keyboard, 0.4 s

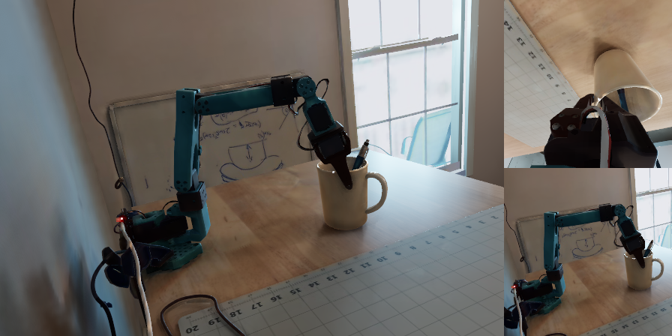R 114 190 483, 32 95 -2, 6 0 100, 5. Camera 274, -4 29 96, 99 14 0

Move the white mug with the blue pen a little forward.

> a1 r13 s2 j2 x5
